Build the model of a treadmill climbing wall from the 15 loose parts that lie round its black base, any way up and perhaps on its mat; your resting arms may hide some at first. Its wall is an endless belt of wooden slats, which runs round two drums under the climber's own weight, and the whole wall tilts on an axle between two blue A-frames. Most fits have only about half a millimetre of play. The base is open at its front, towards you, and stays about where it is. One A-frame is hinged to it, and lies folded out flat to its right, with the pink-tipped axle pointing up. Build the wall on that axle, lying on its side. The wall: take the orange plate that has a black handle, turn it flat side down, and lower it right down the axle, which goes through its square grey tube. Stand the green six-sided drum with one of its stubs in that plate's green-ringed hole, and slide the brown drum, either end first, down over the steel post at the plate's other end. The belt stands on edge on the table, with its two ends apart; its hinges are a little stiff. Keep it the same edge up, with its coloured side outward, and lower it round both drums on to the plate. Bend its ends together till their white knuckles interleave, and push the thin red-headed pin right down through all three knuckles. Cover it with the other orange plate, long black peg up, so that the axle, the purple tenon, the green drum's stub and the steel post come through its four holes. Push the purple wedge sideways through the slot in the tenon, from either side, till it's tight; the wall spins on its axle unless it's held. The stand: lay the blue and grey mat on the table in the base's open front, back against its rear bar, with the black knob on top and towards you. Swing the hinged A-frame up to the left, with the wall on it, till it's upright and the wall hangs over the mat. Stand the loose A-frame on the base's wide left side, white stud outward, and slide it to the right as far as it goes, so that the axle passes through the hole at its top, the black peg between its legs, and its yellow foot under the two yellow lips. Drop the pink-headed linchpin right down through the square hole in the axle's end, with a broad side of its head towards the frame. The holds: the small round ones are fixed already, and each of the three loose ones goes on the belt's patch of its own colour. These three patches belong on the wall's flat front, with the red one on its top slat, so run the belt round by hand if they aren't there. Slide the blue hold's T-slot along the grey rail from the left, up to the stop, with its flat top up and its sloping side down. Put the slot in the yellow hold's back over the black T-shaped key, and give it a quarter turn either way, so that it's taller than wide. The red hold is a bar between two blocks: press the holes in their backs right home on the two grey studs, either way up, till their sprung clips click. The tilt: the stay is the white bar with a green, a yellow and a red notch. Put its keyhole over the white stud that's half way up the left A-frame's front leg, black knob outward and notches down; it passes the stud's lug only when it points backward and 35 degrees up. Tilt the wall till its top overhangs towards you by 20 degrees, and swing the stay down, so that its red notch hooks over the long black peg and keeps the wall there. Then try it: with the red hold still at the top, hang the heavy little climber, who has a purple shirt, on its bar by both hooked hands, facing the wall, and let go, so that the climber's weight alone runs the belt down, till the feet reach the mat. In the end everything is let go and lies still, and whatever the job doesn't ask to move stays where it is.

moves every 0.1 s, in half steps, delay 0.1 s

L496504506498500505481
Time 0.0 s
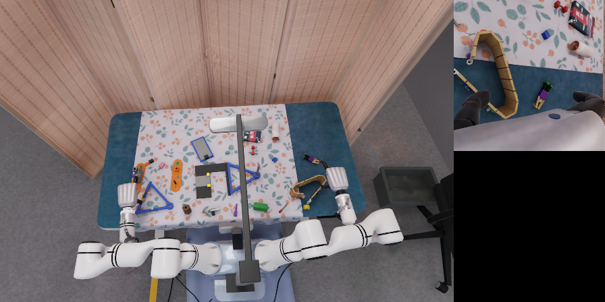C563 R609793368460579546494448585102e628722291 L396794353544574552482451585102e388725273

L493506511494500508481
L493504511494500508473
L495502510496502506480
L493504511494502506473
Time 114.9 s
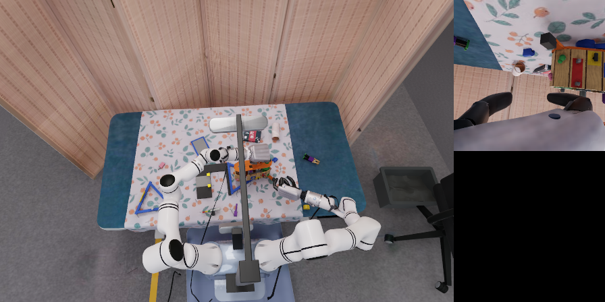C563 R565809370493550586402511485043e620748290 L537795387506598481599498517021e445735334

L500506500
L500510500
L500512500
L502514499
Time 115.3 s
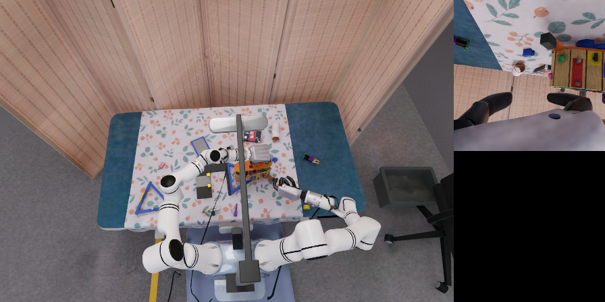C563 R565809370493550586402511485043e620748290 L537797387506598481599497517021e445737334

L500516500
L497512499
L497512499
L497516499
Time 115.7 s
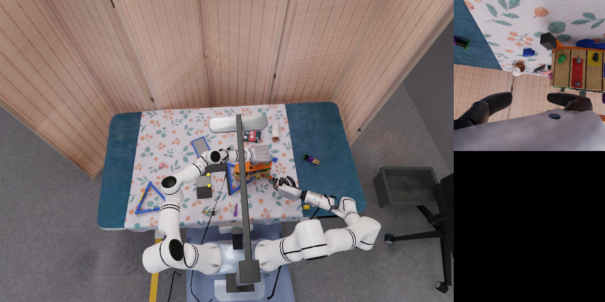C563 R565809370493550586402511485043e620748290 L537799387506598481599497517021e446738333

L497512499
L497512499
L497516499
L497514499
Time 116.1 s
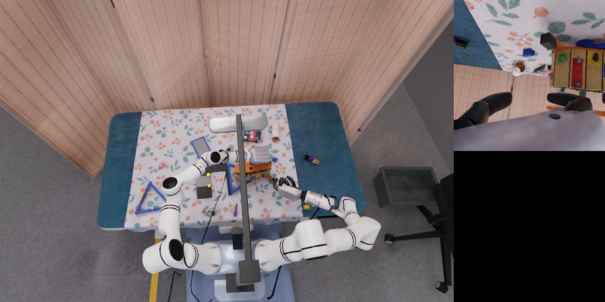C563 R565809370493550586402511485043e620748290 L537801387506598481599497517021e447740333

L497514499
L497516499
L497514499
L500500500
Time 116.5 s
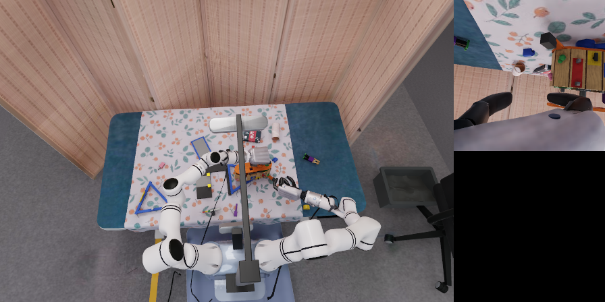C563 R565809370493550586402511485043e620748290 L537803387507598481599496517021e447741332

L500500500500500500490
hold
hold
hold
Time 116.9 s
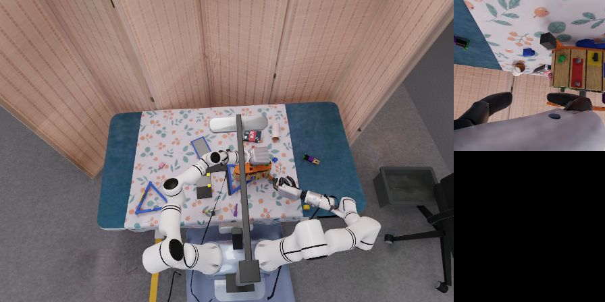C563 R565809370493550586402511485043e620748290 L537803387507598481599496517021e447741332

hold
L500506500
L499512498
L499512498
L500500500
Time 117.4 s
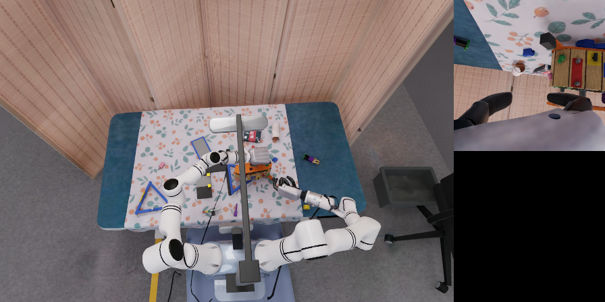C563 R565809370493550586402511485044e620748290 L537803387508598481598496517021e448742332

hold
hold
hold
hold
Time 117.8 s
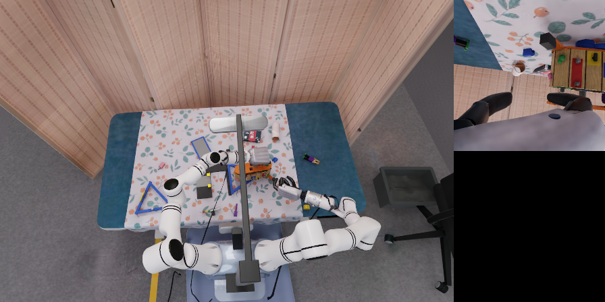C563 R565809370493550586402511485044e620748290 L537803387507598480598496517021e448742332

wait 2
L500506500
L500512500
L499512498
L499512498
L499516498
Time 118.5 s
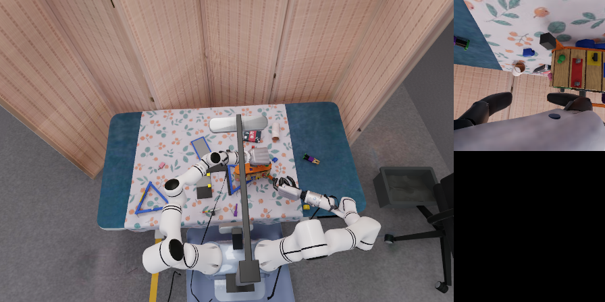C563 R565809370493550586402511485044e620748290 L537805387507598481599496516021e448742332

L499512498
L499512498
L497516499
L497512497
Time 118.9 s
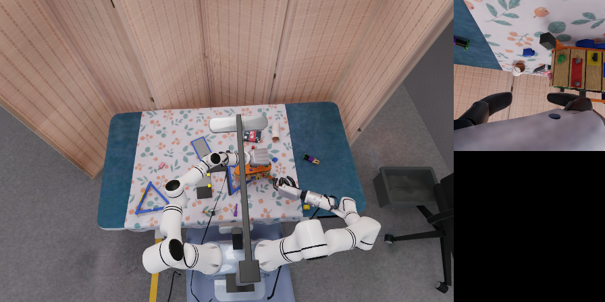C563 R565809370493550586402511485044e620748290 L537807387507598481599496516021e449744331

L499512496497500499490
L497516499
L497518497
L500500500
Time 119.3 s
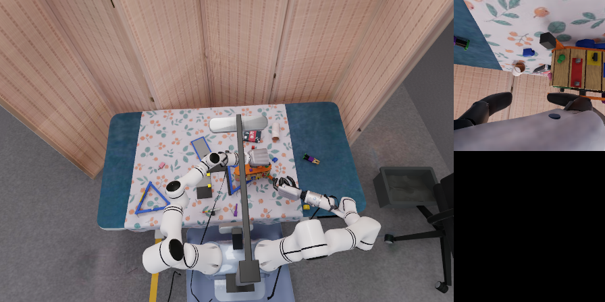C563 R565809370493550586402511485044e620748290 L537807387508598480599495516021e450745331

L500500500
hold
hold
hold
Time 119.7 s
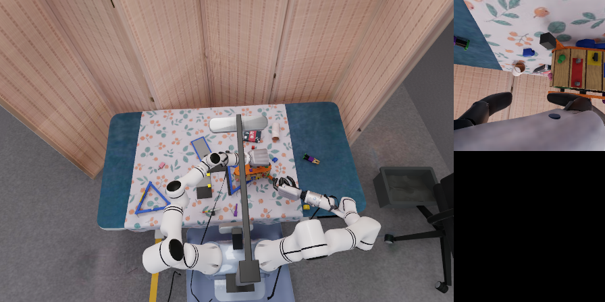C563 R565809370493550586402511485044e620748290 L537808387507598480599496516021e450745331

L498504501501500497490
L497510499
L497512499
L497512499
L497512499
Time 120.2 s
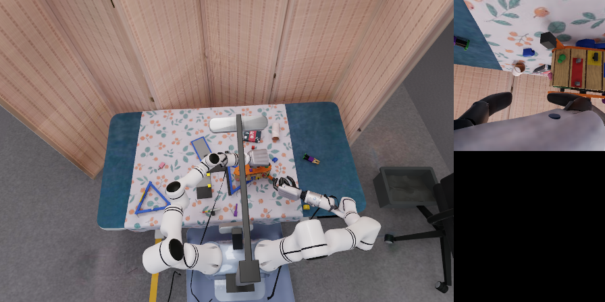C563 R565809370493550586402511485044e620748290 L537808387509598481599494516021e450745330

L500500500
hold
hold
hold
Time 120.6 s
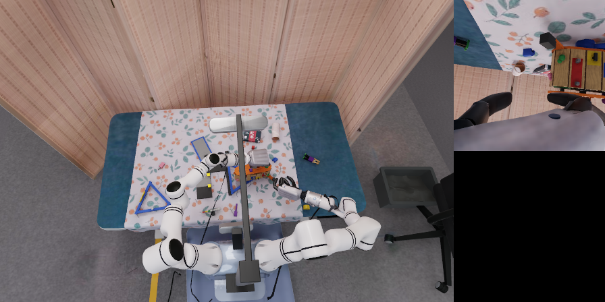C563 R565809370493550586402511485044e620748290 L537808387509598480599495516021e450745330

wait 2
L497504499
L497508499
L497510499
L497512499
L497510499
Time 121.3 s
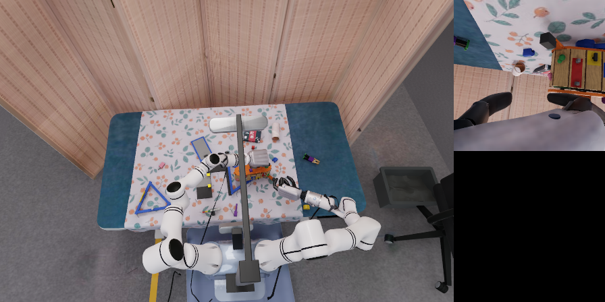C563 R565809370493550586402511485044e620748290 L537809387508598481599495516021e450746330

L497510499
L497512499
L497512499
L497512499
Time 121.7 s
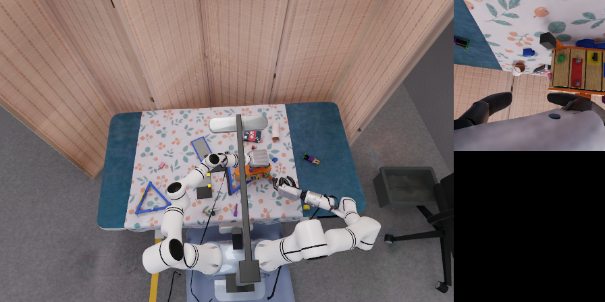C563 R565809370493550586402511485044e620748290 L537810387509598481599494516021e450746330

L497510499
L497510499
L497508499
L497508499
L500500500
hold
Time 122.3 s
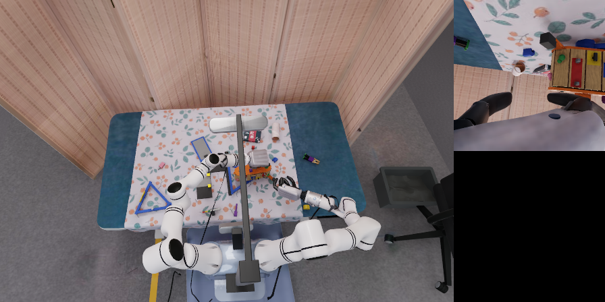C563 R565809370493550586402511485044e620748290 L537810387509598480598494516021e451746330

hold
hold
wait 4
L500502500499500498506
hold
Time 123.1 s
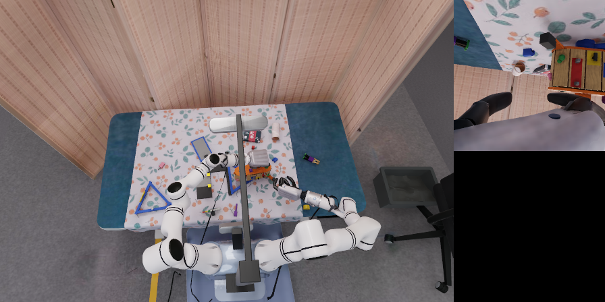C563 R565809370493550586402511485044e620748290 L537810387509598481599495516021e451746330

hold
hold
hold
L500500500500500500514
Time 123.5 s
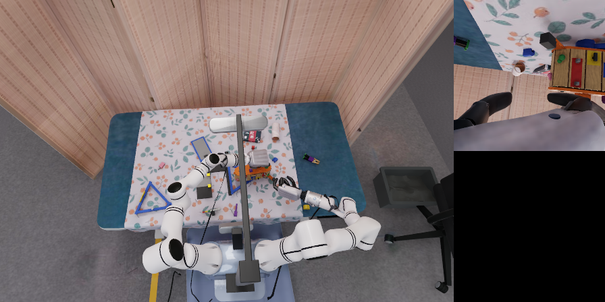C563 R565809370493550586402511485044e620748290 L537810387509598480599494516021e451746330

L500500500500500500507
hold
hold
hold
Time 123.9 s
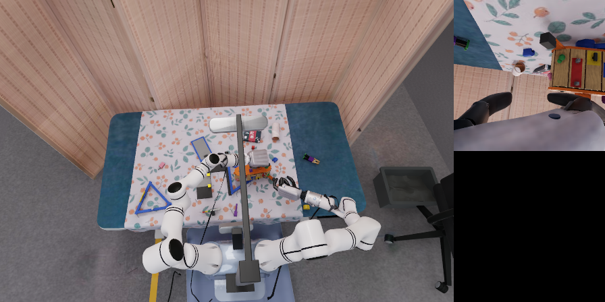C563 R565809370493550586402511485044e620748290 L537810387509598480599494516022e451746330

hold
L500498500500500500517
L497496499500500500517
L497476503500500500509
L495458510
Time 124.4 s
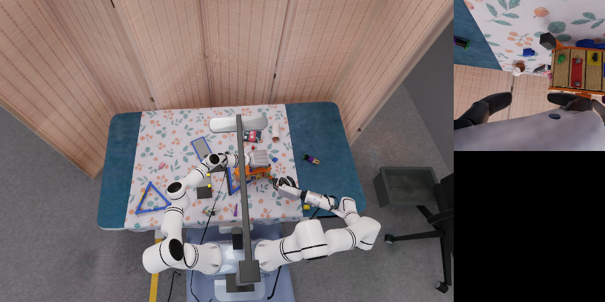C563 R565809370493550586402511485044e620748290 L537809386508598480599495516032e450745330

L493436498504500499500
L494422479504504499500
L480452461509510501500
L467482450512512504500
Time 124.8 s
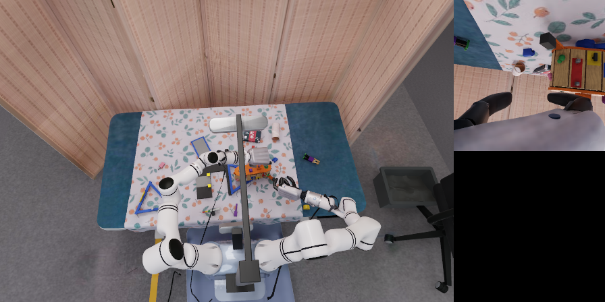C563 R565809370493550586402511485044e620748290 L536797383509598481599494513032e442739332

L463496437510514505500
L475494466507508502500
L472508470507506502500
L466518457509508501500
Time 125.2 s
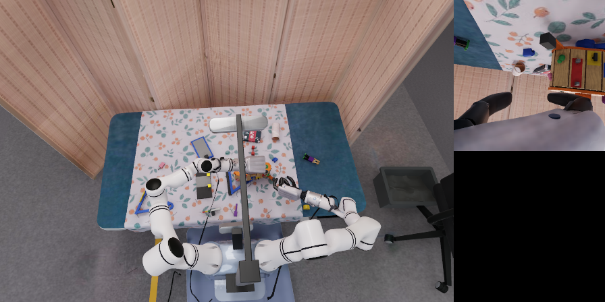C563 R565809370493550586402511485044e620748290 L531796373505599487600496505032e431737330

L457524445507510502500
L470514470504506501500
L473518471505506502500
L468526458507508502500
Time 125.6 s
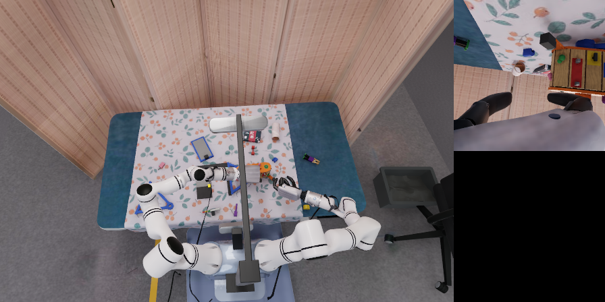C563 R565809370493550586402511485044e620748290 L524800364503600492600497498032e422739325

L460536448507510502500
L472524470503506501500
L477526466500506500500
L473532459504506501500
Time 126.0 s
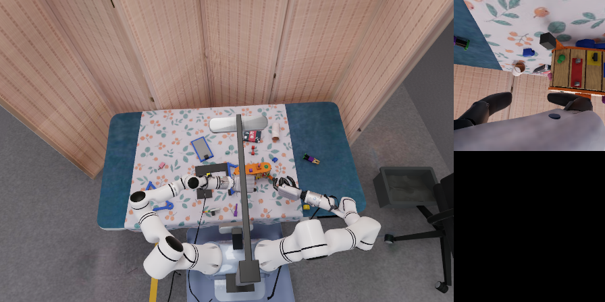C563 R565809370493550586402511485044e620748290 L517806357501600497600499492032e416744319

L467542448504506501500
L480526467
L482530466
L479538459500502500500
